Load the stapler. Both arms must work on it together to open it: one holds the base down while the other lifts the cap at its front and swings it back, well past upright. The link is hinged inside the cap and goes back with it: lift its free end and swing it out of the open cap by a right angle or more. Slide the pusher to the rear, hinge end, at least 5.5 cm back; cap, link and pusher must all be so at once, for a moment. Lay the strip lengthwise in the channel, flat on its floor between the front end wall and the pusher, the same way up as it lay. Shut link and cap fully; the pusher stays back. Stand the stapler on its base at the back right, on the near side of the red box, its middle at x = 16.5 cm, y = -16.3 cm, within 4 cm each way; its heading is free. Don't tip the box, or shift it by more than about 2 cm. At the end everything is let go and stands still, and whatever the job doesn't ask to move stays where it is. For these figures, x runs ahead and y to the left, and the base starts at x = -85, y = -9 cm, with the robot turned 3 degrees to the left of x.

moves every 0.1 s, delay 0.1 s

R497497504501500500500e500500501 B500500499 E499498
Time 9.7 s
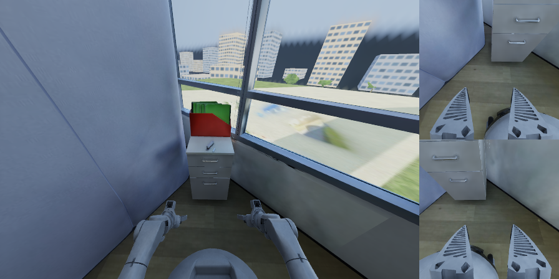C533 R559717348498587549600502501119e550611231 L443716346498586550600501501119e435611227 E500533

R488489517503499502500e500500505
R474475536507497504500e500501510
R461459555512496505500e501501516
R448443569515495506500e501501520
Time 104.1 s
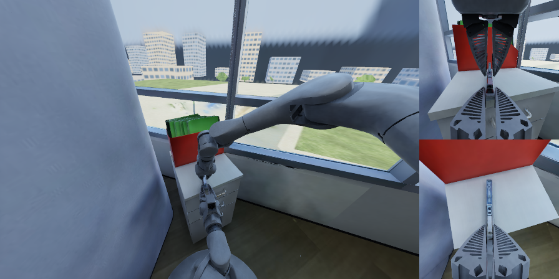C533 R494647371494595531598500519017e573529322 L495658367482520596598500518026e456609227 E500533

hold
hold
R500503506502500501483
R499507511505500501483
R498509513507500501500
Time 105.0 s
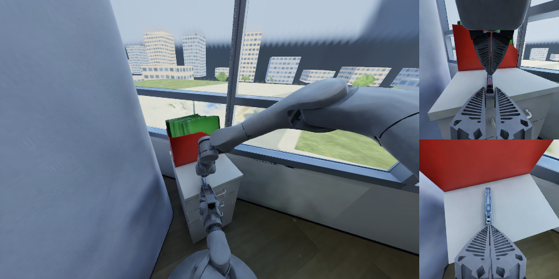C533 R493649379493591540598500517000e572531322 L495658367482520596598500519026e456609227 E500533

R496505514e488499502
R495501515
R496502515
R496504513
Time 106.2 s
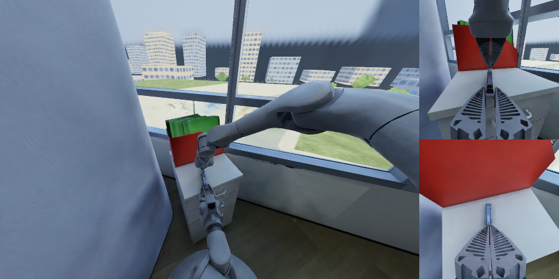C533 R490647394491588547598500518000e567533323 L495658367482520596598500519026e456609227 E500533

R497506513504500500500
R496507514504500501500
R495507513503499501500
R496508513
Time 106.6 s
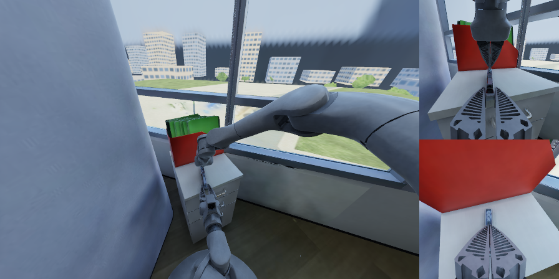C533 R489648400491585552598500517000e565535322 L495658367482520596598500519026e456609227 E500533

R496508513501499500500
R496509513
R496509512501499500500
R496509512
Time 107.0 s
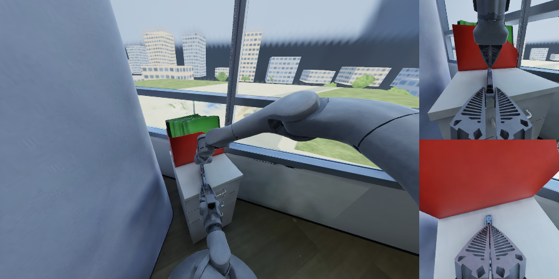C533 R488650406490584553598500518000e563538322 L495658367482520596598500519026e456609227 E500533

R497507507
R498511503
R499516501
R499515500
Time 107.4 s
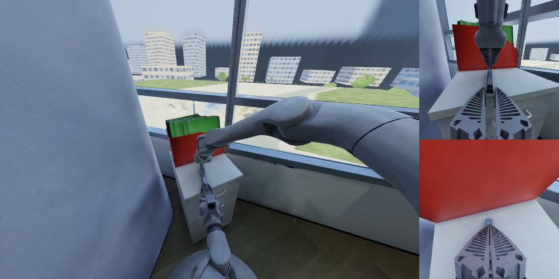C533 R488652409490584553598500518000e560541322 L495658367482520596598500519026e456609227 E500533

R498512499
R498511498
R499510498
R499507498
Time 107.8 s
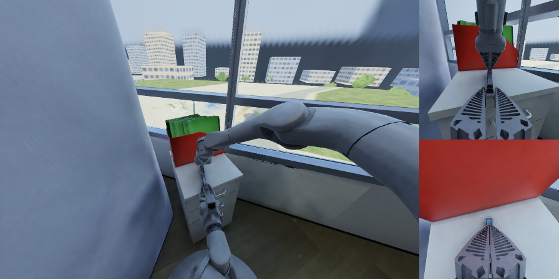C533 R488655408490584553598500518000e559543321 L495657367482520596598500519026e456609227 E500533

R499505499
R499505499
R499495498
R500486496
R499486504501500500534
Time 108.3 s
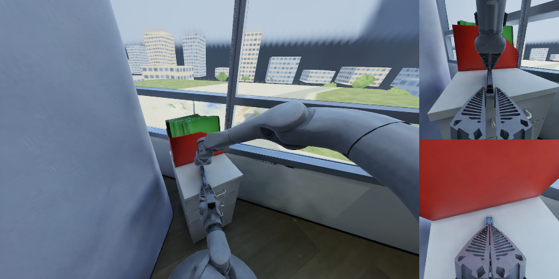C533 R488654407490584553598500519000e559543321 L495657367482520596598500519026e456609227 E500533

R498492514502501501534
R496498516502500500524
R494502512501499500505
R494503511
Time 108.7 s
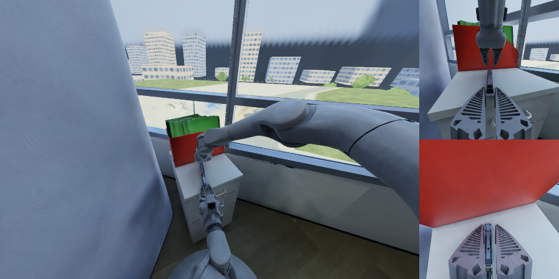C533 R487650413491583555598500517032e558542321 L495657367482520596598500519026e456609227 E500533

R496503509
R496507505
R497511503
R498513502
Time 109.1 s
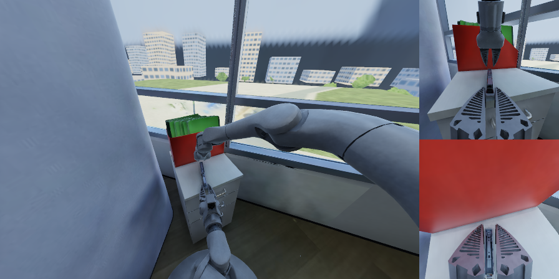C533 R486651417490583555598500517033e555545320 L495657367482520596598500519026e456609227 E500533

R498513502
R498511500
R498511499
R499510499
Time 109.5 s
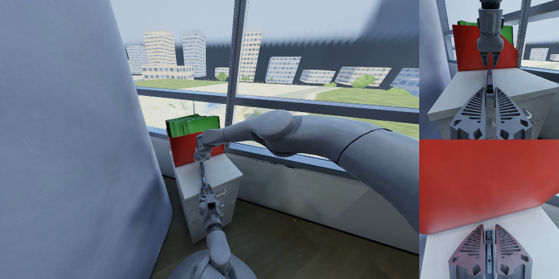C533 R486654418490583555598500517033e553548319 L495657367482520596598500519026e456609227 E500533

R499510498
R499509498
R499508498
R499507498
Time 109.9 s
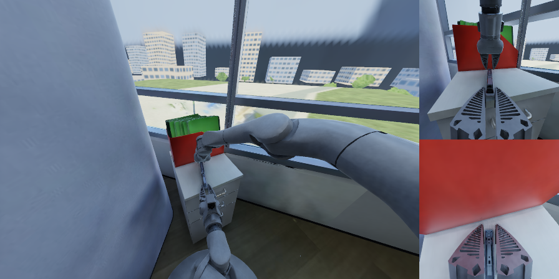C533 R486656418490583555598500517033e552550319 L495657367482520596598500519026e456609227 E500533

R499506498
R499504499
R499504499500499500485
R499504499500499500485e502506499
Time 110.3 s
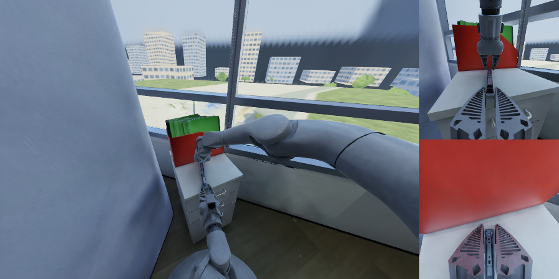C533 R486657418490583555598500518029e552551319 L495657367482520596598500519026e456609227 E500533

R499503499500500500492
R500503499
R500503499
R501502499
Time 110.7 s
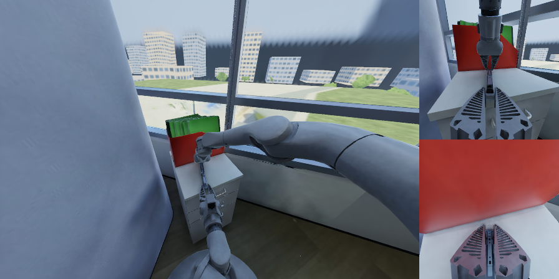C533 R486657418490583555598500518022e552551319 L495657367482520596598500518026e456609227 E500533

R501494499500500500506
R501486499
R499488499
R499495500
hold
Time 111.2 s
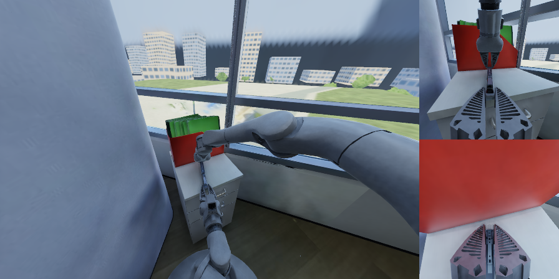C533 R486654417490583556598499518022e554549319 L496658367482520596598500518026e456609227 E500533

hold
hold
hold
R500488497498500500500
R500477495
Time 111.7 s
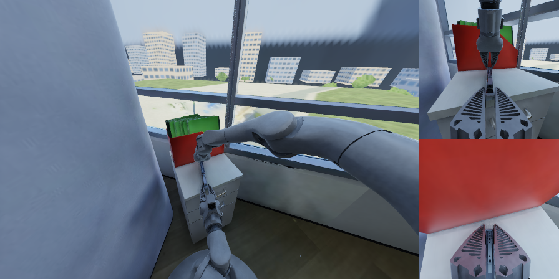C533 R486652417490583555598500518022e555546320 L495658367482520596598500518026e456609227 E500533

R502467486498500500500
R504462478497500500500
R506464470497500500500
R507468465497500499500
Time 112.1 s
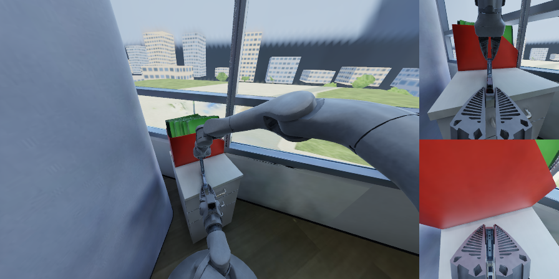C533 R487638409491585552598500518022e561536322 L495658367482520596598500518026e456609227 E500533

R506480472
R504490482
R503495486499500500500
R503496486
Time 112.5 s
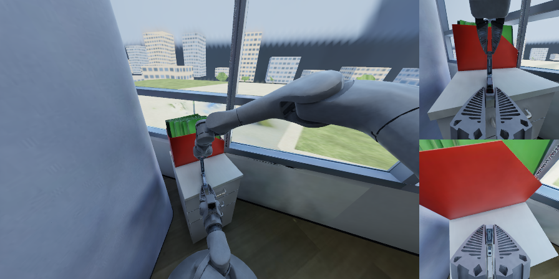C533 R489633400491586550598499518022e568527323 L495658367482520596598500518026e456609227 E500533

R503496486
R503496485e506486499
R503497489499500500500e504487499
R502499489
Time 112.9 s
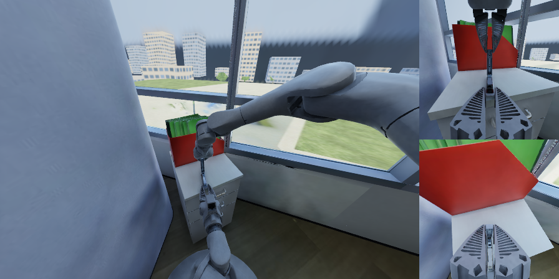C533 R490631395491586549598500518022e570524322 L495658367482520596598500518026e456609227 E500533

R503501488
R504502486499500500500
R504503486
R504504485
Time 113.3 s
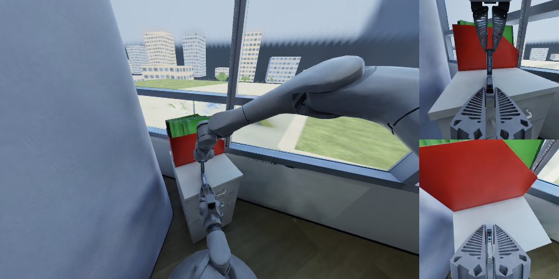C533 R490631390491587549598500518022e572522322 L495658367482520596598500519026e456609227 E500533

R504504484
R504504485498500500500e502492499
R504506486e500492499
R504507487
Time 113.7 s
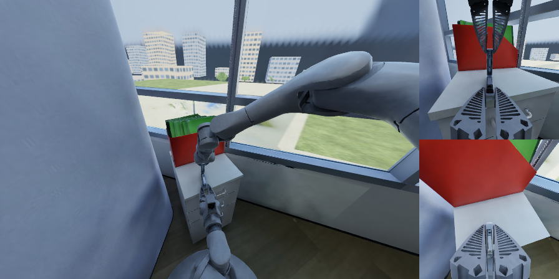C533 R492632384491587548598501518022e574520322 L495658367482520596598500519026e456609227 E500533

R504509486
R504510485
R504510484498499499500
R504511484
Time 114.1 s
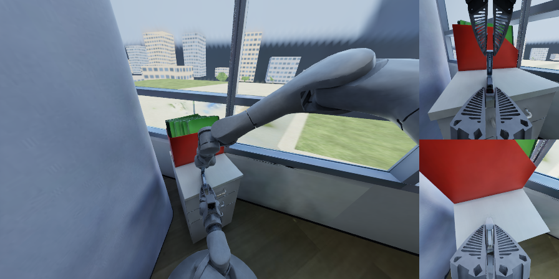C533 R492634380491588547598500518022e574519321 L495658367482520596598500519026e456609227 E500533

R503509489
R503510490
R503513489e497501501
R503516488e496501501
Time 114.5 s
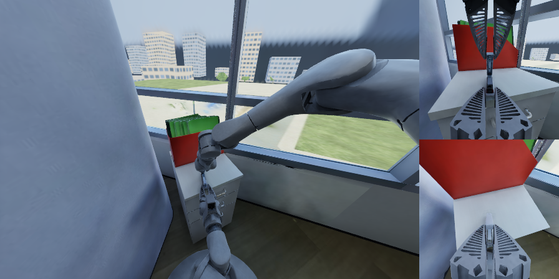C533 R493637375491588547598500518022e575519321 L495657367482520596598500519026e456609227 E500533

R503516489
R500500500 L499503500 B500500500
R500500500 L499502500
R500498504 L500502499
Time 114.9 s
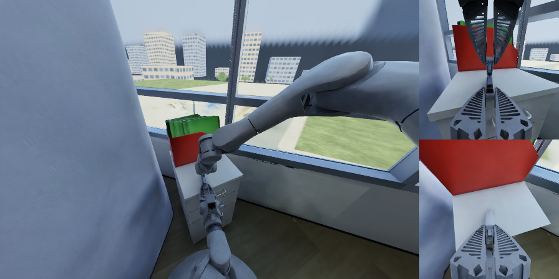C533 R494638374492588546598500519022e575520321 L495657367482520596598500519026e456609227 E500533

R500501502 L500503499
L500503500
L499502500
hold
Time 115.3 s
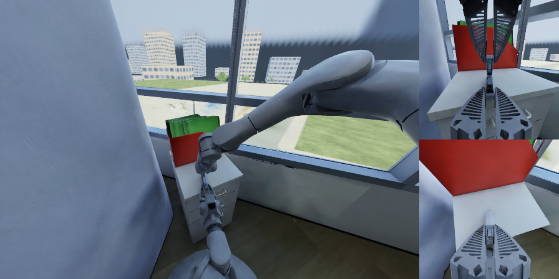C533 R494638374492588546598500518022e575520321 L495658367482520596598500518026e456609227 E500533

hold
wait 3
R500501500501500500517
R500501500501500500517
R501502497499500500511
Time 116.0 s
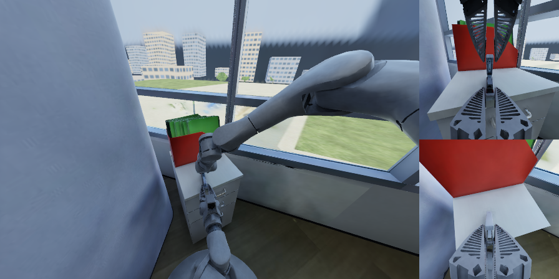C533 R493637375491588547598500518036e575520321 L495658367482520596598500518026e456609227 E500533

R501502498
hold
hold
hold
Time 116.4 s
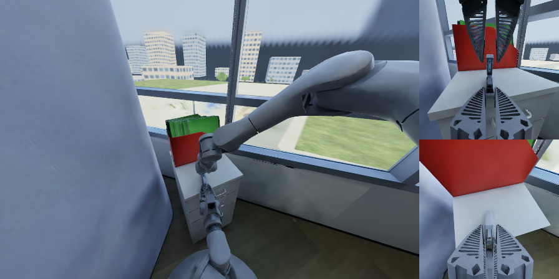C533 R494638375491588547598500518037e575520321 L495658367482520596598500518026e456609227 E500533

R499499504
R498497508
R497496509
R497496508
R497496507
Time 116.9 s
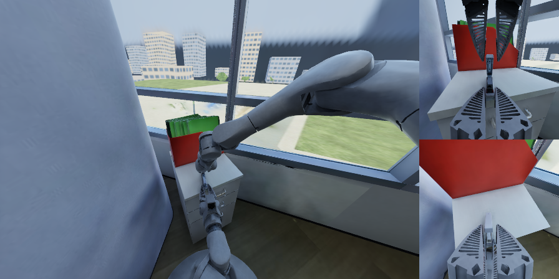C533 R494637378492588546598500518037e574520321 L495658367482520596598500518026e456609227 E500533

R497496507501500500500
R497496507
R498497506
R498497505
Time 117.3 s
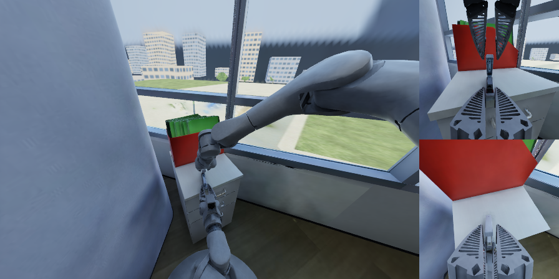C533 R493636380492588547598500518037e574520322 L495658367482520596598500518026e456609227 E500533

R498497504
R497497504
R497497505
R497497505
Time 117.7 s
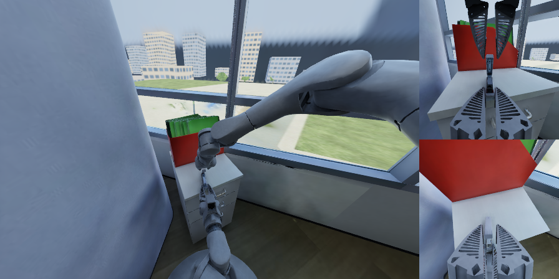C533 R493635381492588547598500518037e573520322 L495658367482520596598500518026e456609227 E500533

R498497504
R498497503
R498497503
R498497504
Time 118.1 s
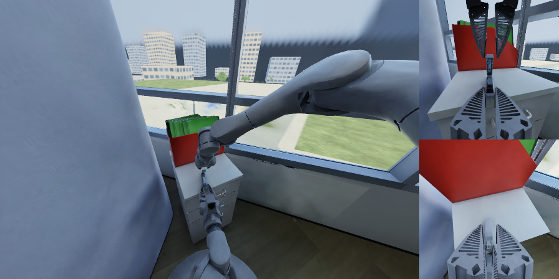C533 R493635382492588547598500518037e573520322 L495658367482520596598500518026e456609227 E500533

R497497504
R497496503
R497497503
R498497504
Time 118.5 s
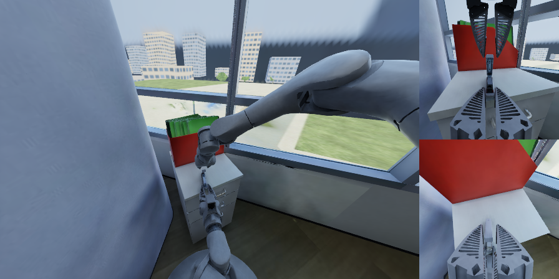C533 R493635383492588547598500518037e573520322 L495658367482520596598500518026e456609227 E500533

R498496504
R498496503
R497496504
R497497504
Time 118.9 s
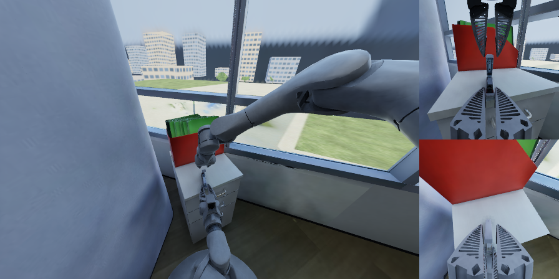C533 R493634384492588547598500518037e573519322 L495658367482520596598500518026e456609227 E500533

R498497503
R498498501
R498498501
R498498501
R498498501
R499498501
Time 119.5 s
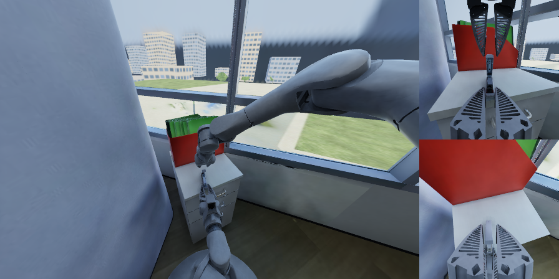C533 R492634384492588547598500518037e573519322 L495658367482520596598500518026e456609227 E500533

hold
hold
hold
hold
R500501500500500500463
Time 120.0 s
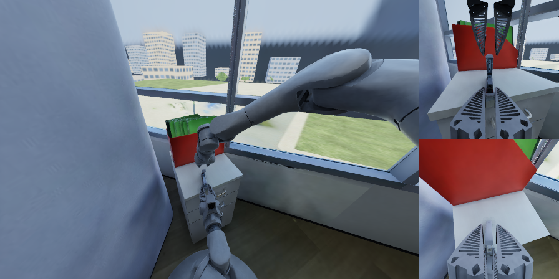C533 R492633384492588547598500518037e572519322 L495658367482520596598500518026e456609227 E500533

R500501500500500500463
R500501500500500500482
hold
hold
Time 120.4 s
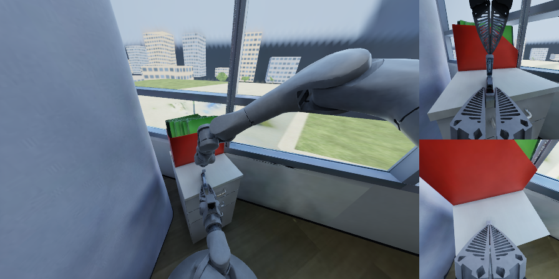C533 R492633384492588547598500518000e573519322 L495658367482520596598500518026e456609227 E500533

hold
R501504496
R502507491
R504510489499500500500
R505512489
R505513489
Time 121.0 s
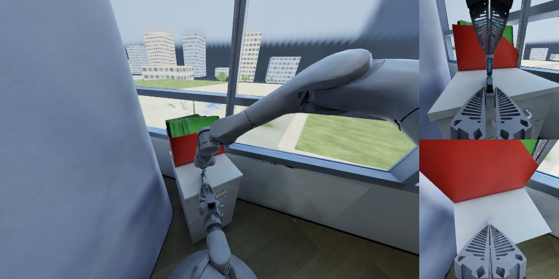C533 R492635380491588547598501518000e573520322 L495658367482520596598500518026e456609227 E500533

R505513488
R504509493
R504510494
R505512493
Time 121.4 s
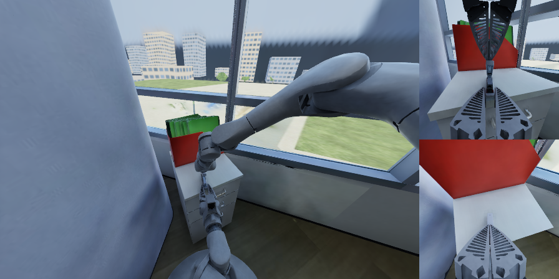C533 R492638377490588547598501518000e574521322 L495658367482520596598500518026e456609227 E500533

R505515490
R504511493e496500501
R503511493e496500501
R501511493
